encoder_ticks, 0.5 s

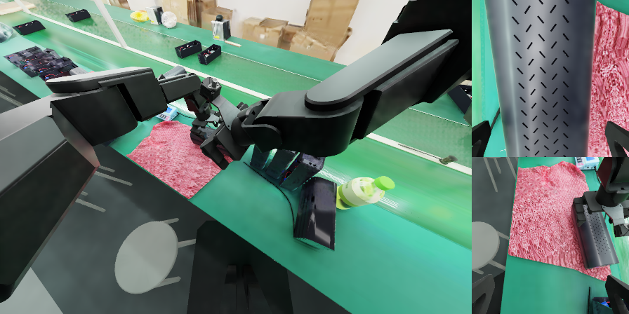R joints -92 16 106 -136 -101 -60 21, 422 66 326, 38 60 -70, 85 -53 0, 100. L joints 70 -17 -87 46 7 -75 -8, 632 144 103, -9 -15 -98, -91 42 2, 99. Torso joints 40. Base. Camera 217 26 585, 50 0 -86, 0 -100 0
1002,2232,3250,502,894,1365,2282,100,2849,1851,1053,2566,2133,1194,1957,99,40,0,0,2048

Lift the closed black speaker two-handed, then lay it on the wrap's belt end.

1002,2232,3250,502,894,1365,2282,100,2889,1833,1020,2589,2214,1192,1921,100,40,0,0,2048
